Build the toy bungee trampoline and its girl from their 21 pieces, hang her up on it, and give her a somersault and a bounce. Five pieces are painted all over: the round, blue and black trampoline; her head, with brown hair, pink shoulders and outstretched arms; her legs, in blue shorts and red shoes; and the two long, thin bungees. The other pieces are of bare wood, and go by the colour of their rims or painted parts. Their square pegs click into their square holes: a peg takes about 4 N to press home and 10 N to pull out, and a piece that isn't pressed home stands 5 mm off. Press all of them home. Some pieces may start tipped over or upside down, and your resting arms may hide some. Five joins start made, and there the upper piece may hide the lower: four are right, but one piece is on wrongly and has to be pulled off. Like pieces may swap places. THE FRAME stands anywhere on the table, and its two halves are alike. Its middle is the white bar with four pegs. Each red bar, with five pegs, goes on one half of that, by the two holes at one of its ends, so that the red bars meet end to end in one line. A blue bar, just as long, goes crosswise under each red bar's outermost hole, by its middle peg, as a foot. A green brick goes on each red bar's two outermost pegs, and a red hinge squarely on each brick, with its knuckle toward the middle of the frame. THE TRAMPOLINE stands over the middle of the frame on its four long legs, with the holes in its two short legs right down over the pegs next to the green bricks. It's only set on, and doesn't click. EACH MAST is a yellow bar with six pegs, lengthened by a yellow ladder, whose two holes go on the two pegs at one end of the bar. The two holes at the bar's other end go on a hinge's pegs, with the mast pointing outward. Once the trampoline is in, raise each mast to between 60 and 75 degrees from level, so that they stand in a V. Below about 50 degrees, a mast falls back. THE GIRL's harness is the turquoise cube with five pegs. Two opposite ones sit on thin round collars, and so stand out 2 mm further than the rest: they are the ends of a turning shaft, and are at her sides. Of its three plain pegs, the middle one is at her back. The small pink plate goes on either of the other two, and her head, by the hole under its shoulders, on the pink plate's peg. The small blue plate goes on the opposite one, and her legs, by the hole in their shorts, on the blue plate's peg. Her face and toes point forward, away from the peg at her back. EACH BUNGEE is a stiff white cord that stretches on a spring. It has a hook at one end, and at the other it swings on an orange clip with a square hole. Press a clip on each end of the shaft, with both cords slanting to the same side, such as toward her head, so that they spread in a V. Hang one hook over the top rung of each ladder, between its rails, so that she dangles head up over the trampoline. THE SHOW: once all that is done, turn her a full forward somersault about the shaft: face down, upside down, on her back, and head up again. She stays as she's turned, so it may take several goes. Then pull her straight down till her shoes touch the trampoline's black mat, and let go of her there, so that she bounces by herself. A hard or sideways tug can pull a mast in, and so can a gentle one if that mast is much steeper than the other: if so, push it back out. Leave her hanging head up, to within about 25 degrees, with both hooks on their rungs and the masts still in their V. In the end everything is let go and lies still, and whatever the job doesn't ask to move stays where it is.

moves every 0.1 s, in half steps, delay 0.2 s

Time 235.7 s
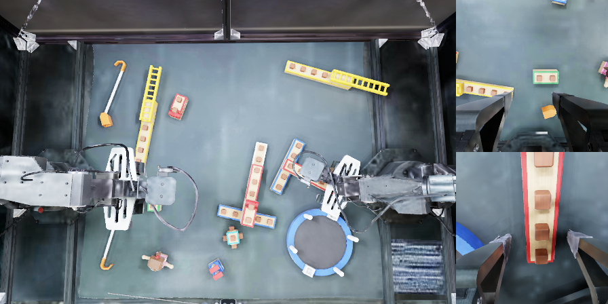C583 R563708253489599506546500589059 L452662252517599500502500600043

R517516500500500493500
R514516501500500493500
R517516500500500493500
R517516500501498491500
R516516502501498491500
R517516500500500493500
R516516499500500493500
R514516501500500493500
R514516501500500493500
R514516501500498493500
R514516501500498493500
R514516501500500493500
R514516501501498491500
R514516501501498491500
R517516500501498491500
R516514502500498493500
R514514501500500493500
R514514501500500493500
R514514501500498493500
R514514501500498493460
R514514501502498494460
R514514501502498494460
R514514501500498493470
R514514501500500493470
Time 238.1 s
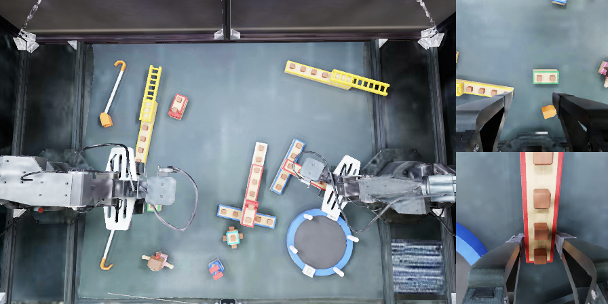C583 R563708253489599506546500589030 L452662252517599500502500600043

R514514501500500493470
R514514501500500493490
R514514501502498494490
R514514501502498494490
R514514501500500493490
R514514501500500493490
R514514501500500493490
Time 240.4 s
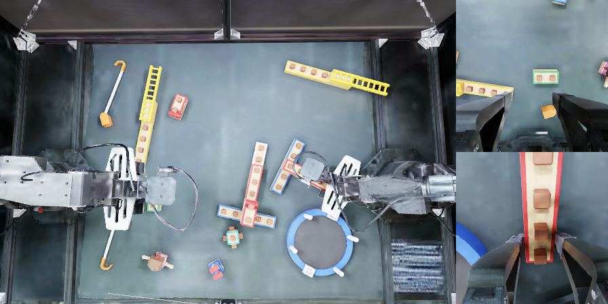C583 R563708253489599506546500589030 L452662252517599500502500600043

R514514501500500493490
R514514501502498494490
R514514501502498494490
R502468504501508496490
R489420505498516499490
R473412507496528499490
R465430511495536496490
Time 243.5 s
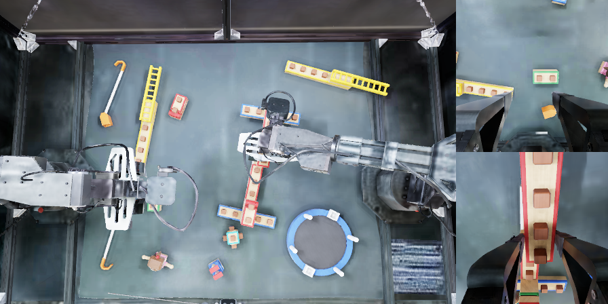C583 R521694273499600501598501482030 L452662252517599500502500600043

R496528512500506497490
R497526510500506497490
R500520510
R501514506
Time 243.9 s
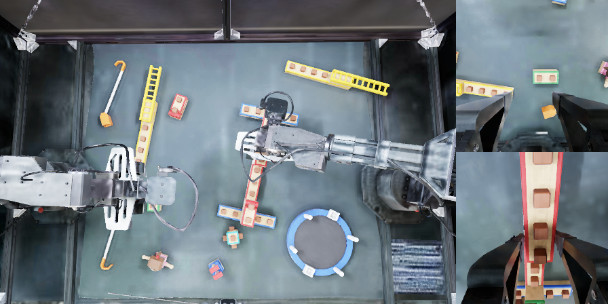C583 R520696274500600501598501480030 L452662252517599500502500600043

R501512506
R502512504
R504512505
R504512505
R504512505
R504512505
R504516505
R504518505499500494490
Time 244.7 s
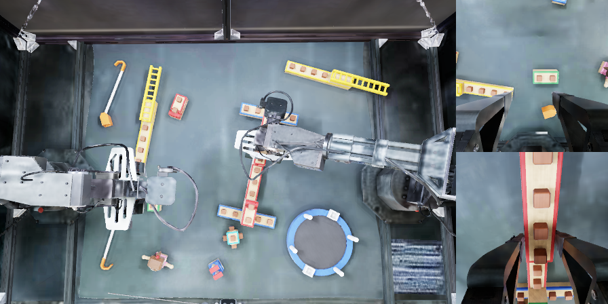C583 R520697275499600500598501478030 L452662252517599500502500600043

R503514502
R502508501
R502504501
R502504501
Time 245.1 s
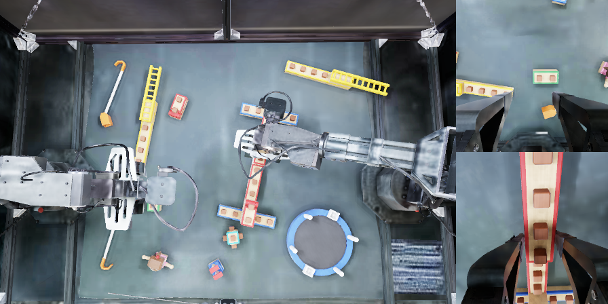C583 R520699275501600500597499477030 L452662252517599500502500600043

R502504501
R502504501
R502504501
R503504500
R503504500
R503504500
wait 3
R503504500
hold
R504506505
R504510508
R507512507
R506514505
R508516503
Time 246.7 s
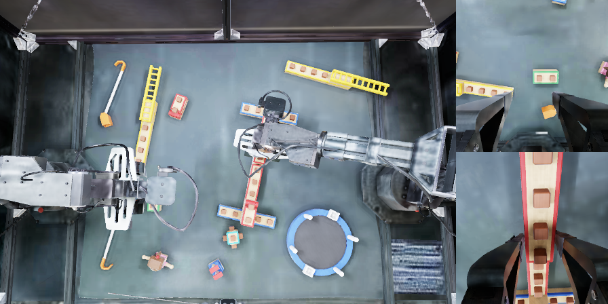C583 R520700276501600500597499477030 L452662252517599500502500600043

R507514500
R507512500
R507512497
R507512497
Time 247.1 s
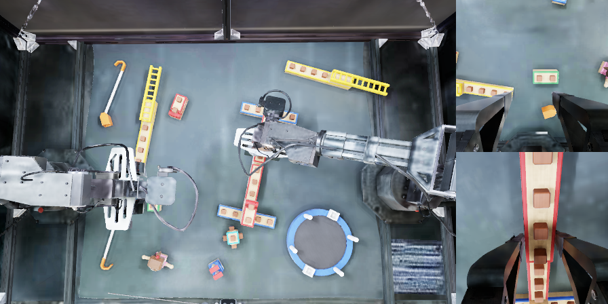C583 R520701276501600500597499477030 L452662252517599500502500600043

R507510497
R507508497
R500500500
R500500500500500500490
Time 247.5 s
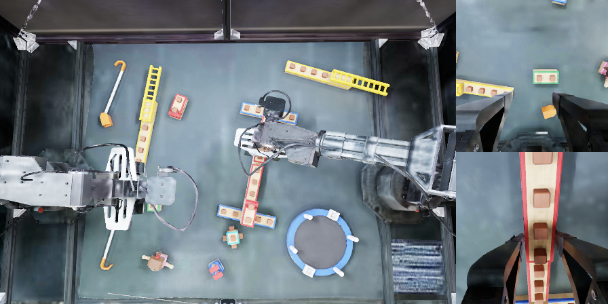C583 R520702276501600500597499477030 L452662252517599500502500600043

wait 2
R502504494
R504506491498500499490
R505510486
R506510485
R503506485
R500504483
R500504490501498498490
R499504494
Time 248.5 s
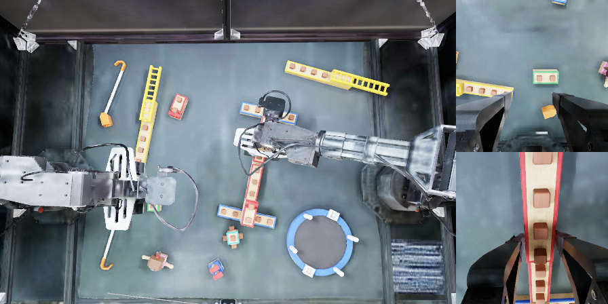C583 R520702276500600500597500477030 L452662252517599500502500600043

R498504499503496500490
R498506506504498498490
R500506507
R504508505
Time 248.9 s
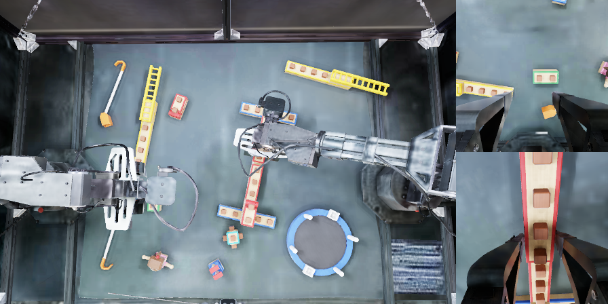C583 R520702277501600501597500477030 L452662252517599500502500600043

R508508503501498496490
R511506495
R513506492498500496490
R514504488
R515504483
R511504478496498499490
R508504479
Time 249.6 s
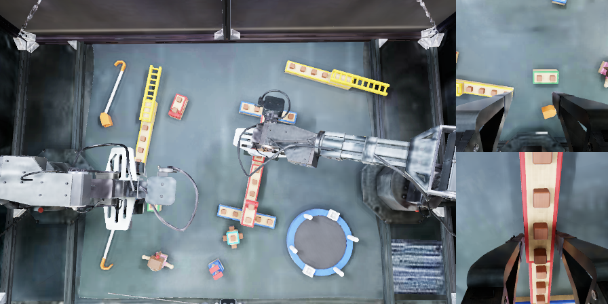C583 R520702277501600501597500477030 L452662252517599500502500600043

R500504483
R495504484498498499490
R493504485
R493506493500498500490
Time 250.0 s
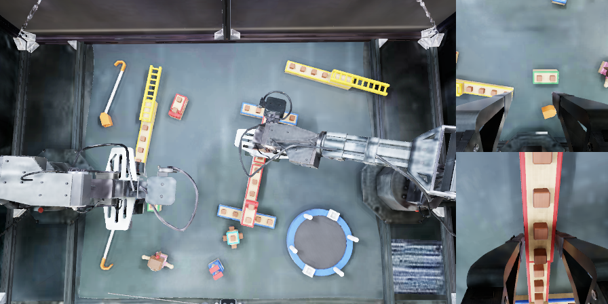C583 R520702276501600500597500477031 L452662252517599500502500600043

R493506500503498500490
R496506502
R497500508
R498500513504500498490
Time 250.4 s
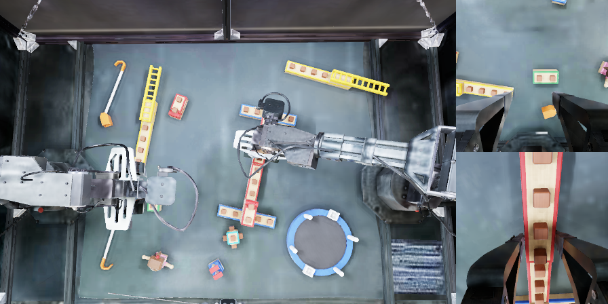C583 R520703276501600500597499477031 L452662252517599500502500600043

R496498512
R504498508
R511496505
R512496504
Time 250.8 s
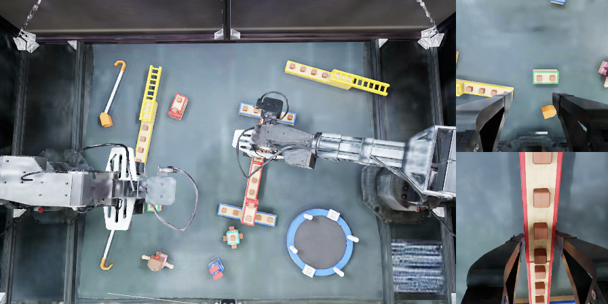C583 R519703276502600502598498478031 L452662252517599500502500600043

R514496498498500499490
R513496492
R511494491497500500490
R508494486
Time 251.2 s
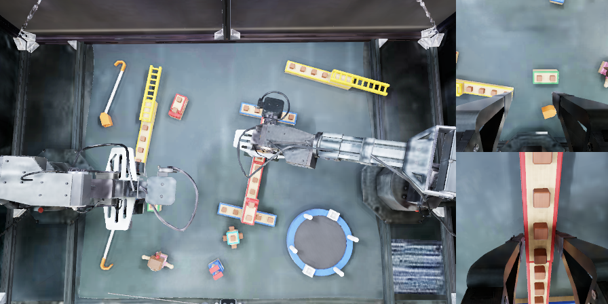C583 R520704277502600501598498478031 L452662252517599500502500600043

R503492482496500502490
R501494481
R496494485
R490496490500498503490
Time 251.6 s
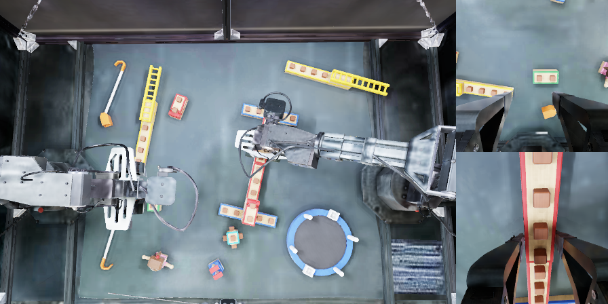C583 R521704276502600500597498477031 L452662252517599500502500600043

R488496489
R486496495
R486496502503498502490
R489498505
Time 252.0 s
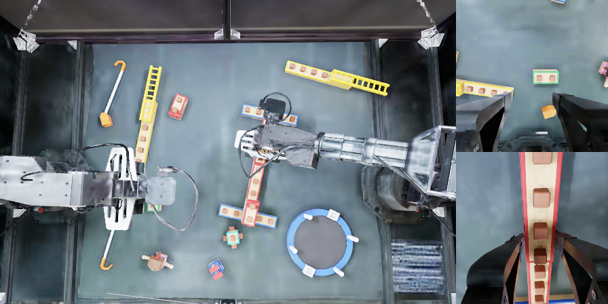C583 R521703275502600500597498477031 L452662252517599500502500600043

R497502500
R504506498
R507508497500500500490
R508510496
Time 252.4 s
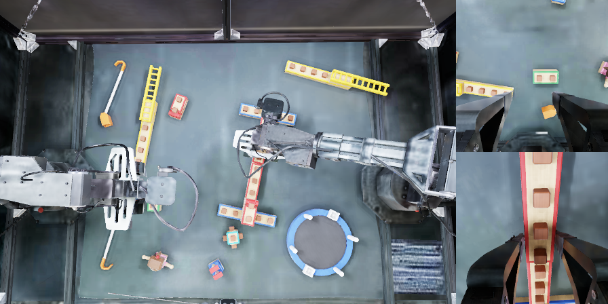C583 R519703276502600501597499478031 L452662252517599500502500600043

R509512494
R512516494498500496490
R514520495499500494490
R515524493497500493490
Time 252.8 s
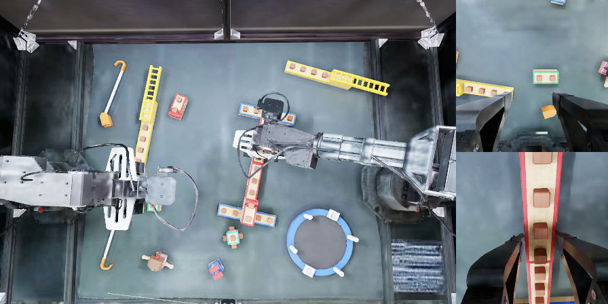C583 R519704276501600501598500478031 L452662252517599500502500600043

R517526493499500492490
R519526494499500492490
R520526492499500492490
R521528491497500490490
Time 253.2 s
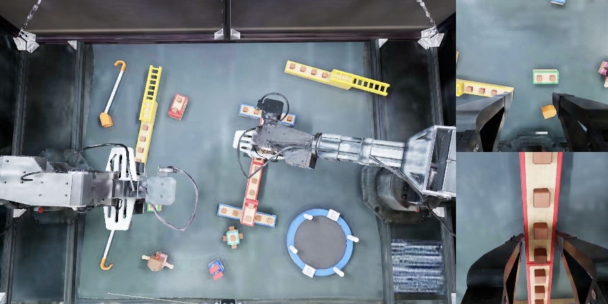C583 R519705276501600501598499478031 L452662252517599500502500600043

R500500500500500500490
hold
R506506499
R506506499
R511514498499500494490 L499502502494488505500
R518522496499500492490 L495502504489474509500
R521528495497500490490 L495510506485466511500
R524534495498500489490 L497516508485464511500
R525534493498500489490 L498524506483464513500
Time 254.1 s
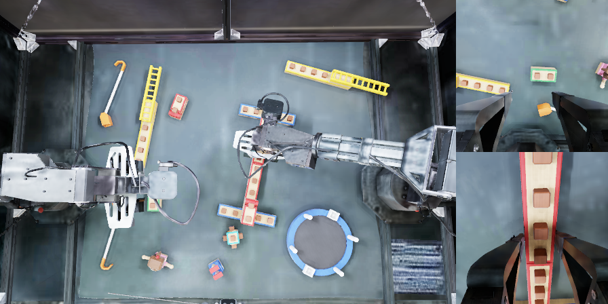C583 R520705276501600501598499478031 L451663252513599497493504600043

R526536494497500488490 L496528505483462513500
R526536494497500488490 L495532504485462514500
R526534494497500488490 L493536503485464514500
R518526496499500492490 L493536503485464514506
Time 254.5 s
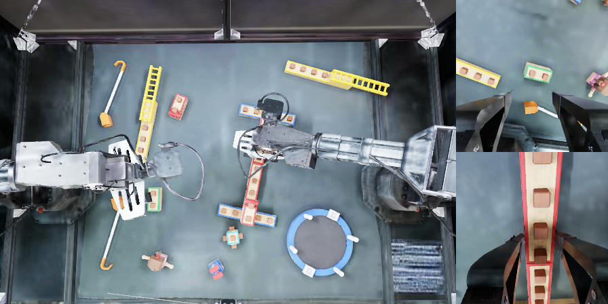C583 R520705276501600501598499478031 L451667253508599490470512595043

R512516497499500494490 L493536503484464515506
R506508499500500497490 L492536504484462515506
R501500498500500500490 L492534504487462515500
R504502498 L492536501487464515500
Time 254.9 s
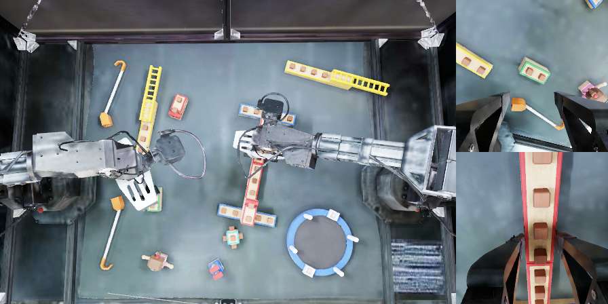C583 R520705276501600501598499478031 L450673253503598483449516584049

R504504498 L493536500485464517500
R504504498500500497515 L492534501484462515505
R504504498500500497515 L490534500487462515505
R503476500500500497512 L490534500487462515505
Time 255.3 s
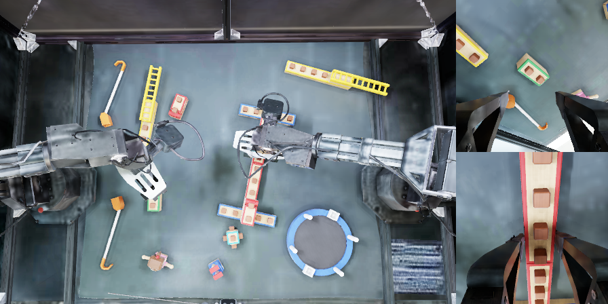C583 R520705276501600501598499478031 L449678254499597476432517571051

R501446498 L491534499487464515500
R498450499 L491534499485464517500
R494466501 L491534499485462517500
R497484500 L490534497485462517500
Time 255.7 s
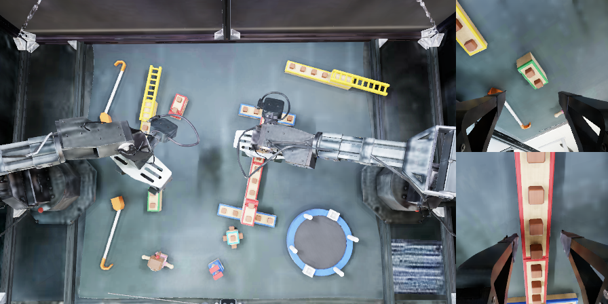C583 R521702276504600500597496478044 L448684254497594467415515550058

R497486500 L491534496485462517500
R494486501 L491536496487464518500
R494486501 L489534495487466518500
R497488500 L492524494491476513500
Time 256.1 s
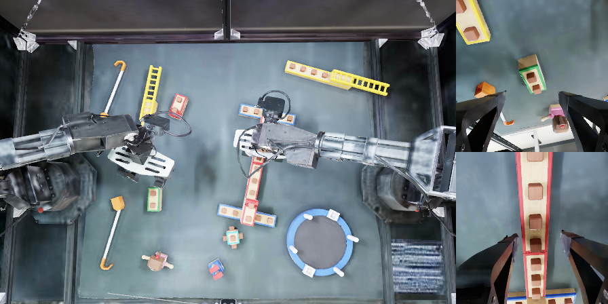C583 R520700276504600500597496478044 L447690254497591459404509528058

R497488500 L492520494493482510500
R497488500 L493520493494486508500
R497488500 L491520491495486506500
R497488500 L493518493495486506500
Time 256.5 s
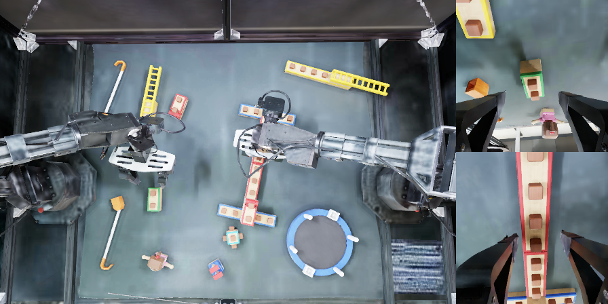C583 R520700276504600500597496478044 L447694253497589454401504515058

R497490500 L493518493495488506500
R497494500 L490518493494488508500
L492514494495490506500
L494508495496492505500
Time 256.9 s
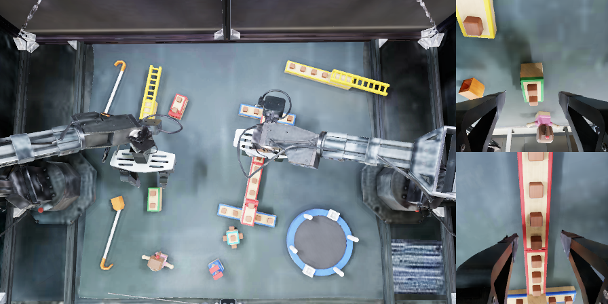C583 R520699276503600501598497478044 L447697252498588452400501507058

L494504495
L494502495
L492502497
L492502497
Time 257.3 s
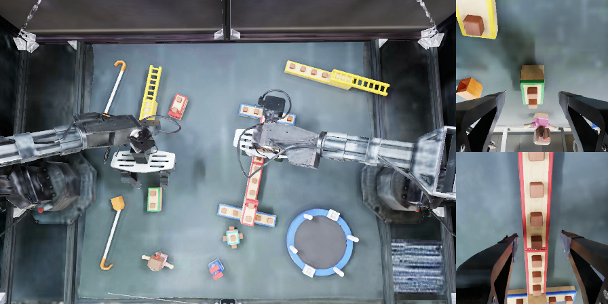C583 R520699276503600501598498478044 L446698252498587451400500504058

L494502498
L494502498
L494502498
L494500498
L494500498
L495500496
L495500496
L495500496
L495500496
L497500498
L497500498
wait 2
L497516490
L497528483
L497532480
L496522482
L497518483
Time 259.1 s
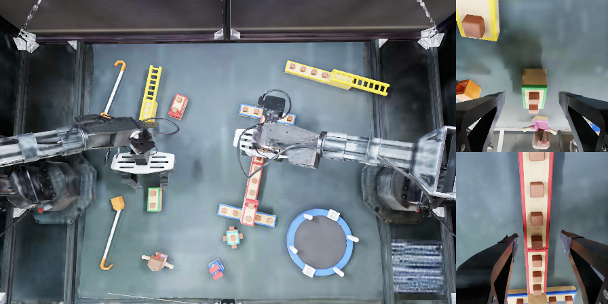C583 R520699276503600501598498478044 L446701251498587451400499502058

L496518485
L496520485
L498518486
L496516485
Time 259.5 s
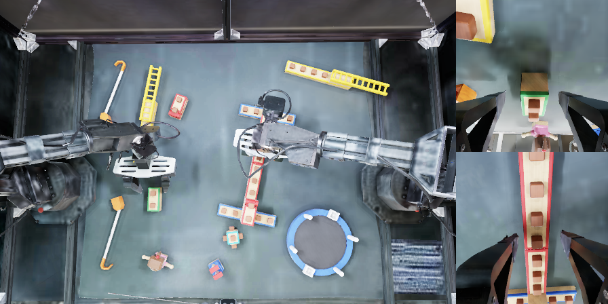C583 R520699276503600501598498478044 L446705249498587451400499501058

L496516485
L495514486
L495510489
L496506492
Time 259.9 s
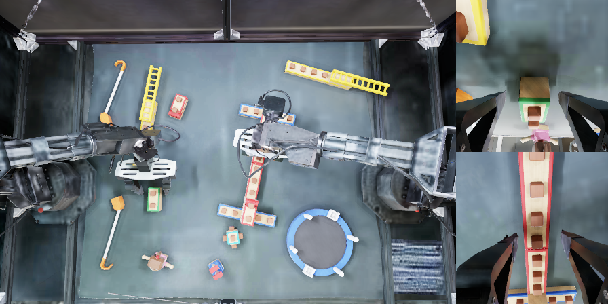C583 R520699276503600501598498478044 L446707247498587451400499501058

L496502495
L496502495
L496502495
L496502495
L496500495
L496500495
L496500495
L498500496
L498500496
L498500496
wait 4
L500500497500502500460
L498500499500502500460
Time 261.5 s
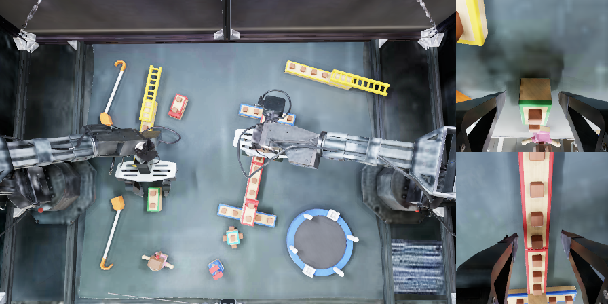C583 R520699276503600501598498478044 L446708247498587451400499502058

L498502499500500500460
L500500500500500500470
L500500500500502500470
L500500500500502500470
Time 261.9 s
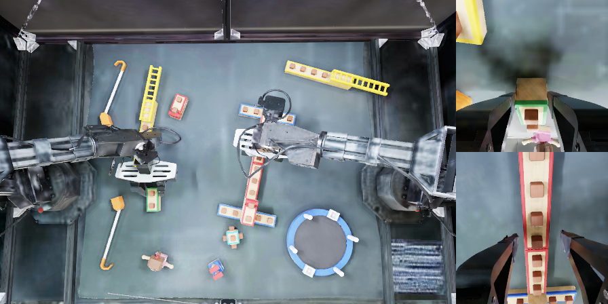C583 R520699276503600501598498478044 L446708246498587451400499503031

L500500500
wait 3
R510472507500500503500 L502488504502508497490
R521446515 L505474506502516494490
R528434520 L510464510504518491490
R540440527 L513470512505522489490
R546440529 L515480513507526487490
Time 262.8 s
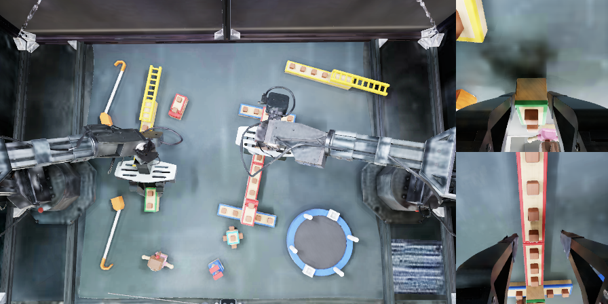C583 R521694277501600501598499478044 L445707246496587451400499508031

R547446527 L515486513505526489490
R557454524 L515488513505526489490
R565458523 L515490513507526490490
R564462521 L515492513507524490490
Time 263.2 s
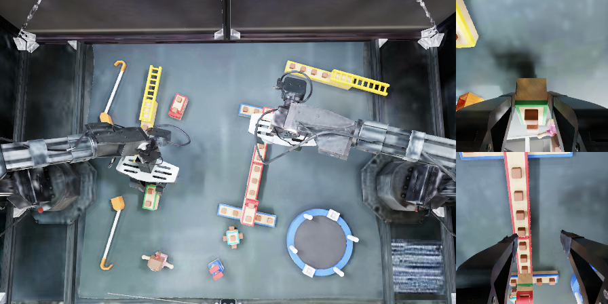C583 R528682282500600502597500478044 L446703248493589455403505525031

R524456518501498498500 L517492515507526490490
R488450513502494497500 L517492517507528490490
R469452512504492498500 L517492515507526490490
R451462509505490496507 L517492515507526490490
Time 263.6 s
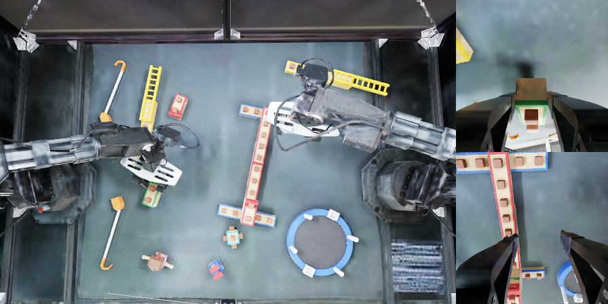C583 R535673285500600502597501477044 L448702250490591459409509540030

R439466510505490496507 L518494516507528490490
R440474508505490496500 L518492516504526491490
R434482509506490495506 L518492516506526492490
R426486510508488496505 L520492517506528492490
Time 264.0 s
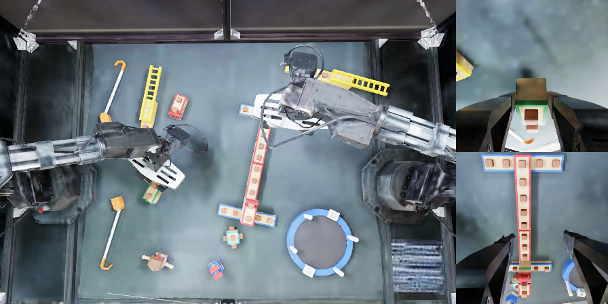C583 R527664288499600506598502481050 L450702253488592464418511556030

R431490507507488497500 L518492516506526492490
R431510507507488497500 L520492517506526492490
R427528509508490496500 L521492518507530490490
R439532505508492496500 L520492517506526492490
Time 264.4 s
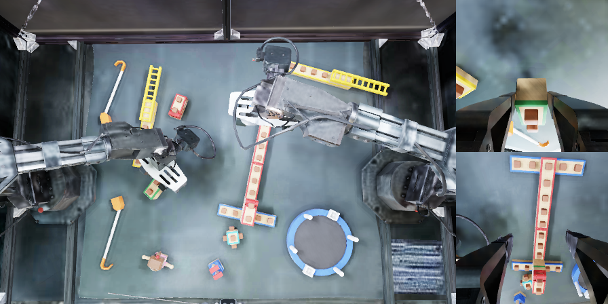C583 R515660289499600510599502487055 L452701255486594468429513569030

R466522503504494498500 L523492516507528490490
R486512499 L525492520509534491490
R494508501 L530490524510538490490
R494508501 L530488524510540490490
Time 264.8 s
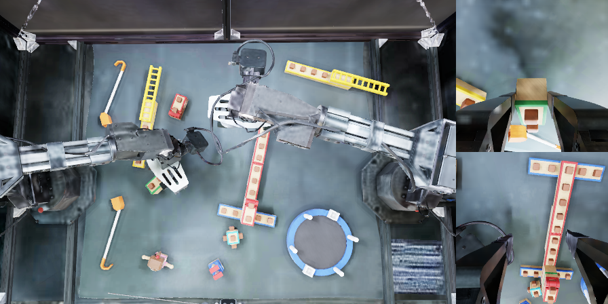C583 R507663290500599513600501490055 L454700257484595474443513581030

R494510501 L531488525509540491490
R494508501 L532486524509540491490
R494508501 L532486524510540493490
R497508500 L534484525510540493490
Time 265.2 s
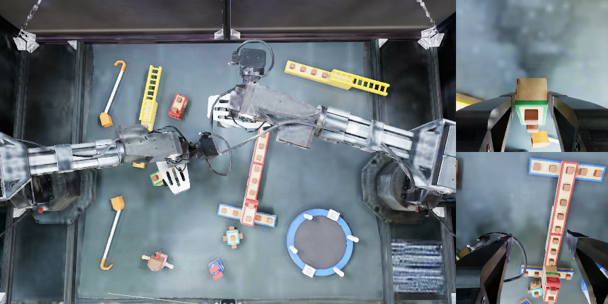C583 R507663290500599513600501490055 L458700261483597483466511594030

R497508500 L536484526510540493490
R497508500 L536484526510540493490
R497508500 L537482524510540493490
R497508500 L538482523509542494490
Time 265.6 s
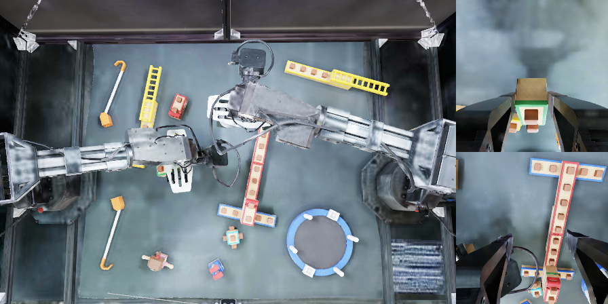C583 R507663290500599513600502490055 L462698265482598492492506599030

R497508500 L540480524511542495490
R497508500 L540480524511540495490
R497508500 L541478525511540495490
R497504500 L541478522512540497490
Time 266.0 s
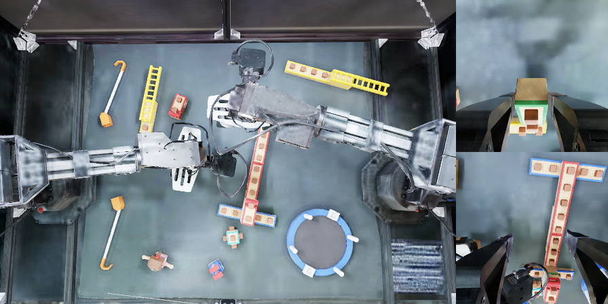C583 R507663290500599513600501491055 L467696268482598502519501598030

L542476523512540497490
L542474521512540497490
L544474522511540498490
L545472520511538498490
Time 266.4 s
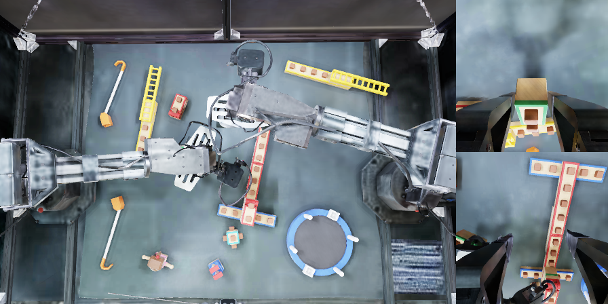C583 R507664290501599513600501491055 L472695272483598511540497591030

L545472520513538499490
L545470520513540499490
L546470519514540501490
L545468520514538501490
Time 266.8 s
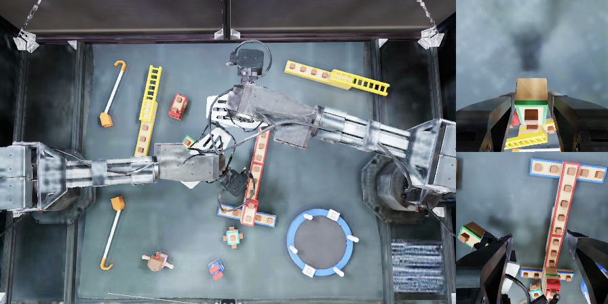C583 R507664291500599513600501491055 L479692275485596522565493576030

L546466519514538501490
L546466519514538501490
L547464517515538503490
L547464514515538503490
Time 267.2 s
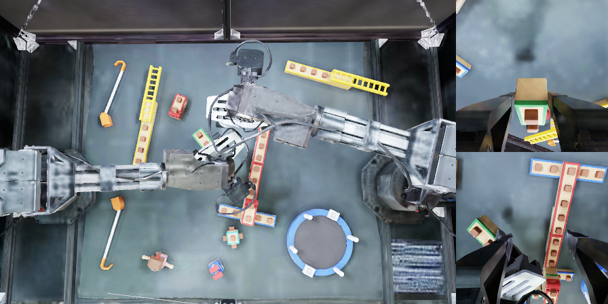C583 R507664291500599513600501491055 L485689278488594532580491559030

L547462514516538505490
L547462514516538505490
L546460511516536505490
L546458511516536505490
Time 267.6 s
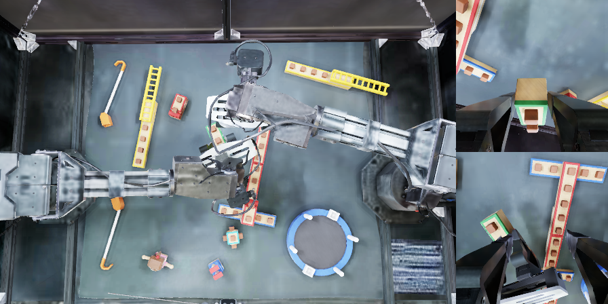C583 R507664291500599513600501491055 L492685280492590543594492533030

L533466509512522501490
L530468507512520501490
L529468508512520501490
L531468508512520501490
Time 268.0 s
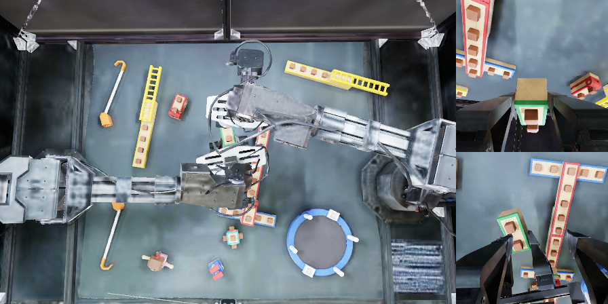C583 R507664291500599513600501491055 L498682281496586551599496514030

L522472506508514499490
L520474507508512499490
L521472508508512499490
L524474508507512500490
